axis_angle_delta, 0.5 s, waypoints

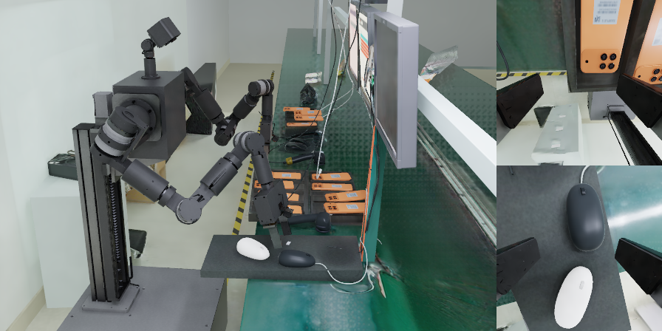R 482 -357 101, 29 -11 -95, -24 -97 4, 86. L 373 413 99, -1 -2 -100, 1 -100 2, 86. Camera 534 -1775 846, -10 93 -34, 99 11 0

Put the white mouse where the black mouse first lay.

right position: -9.4 2.9 0.9; rotation: 0.15 -0.05 -0.99 21.4
left position: 0.0 0.0 0.0; rotation: -0.66 -0.72 0.21 0.1
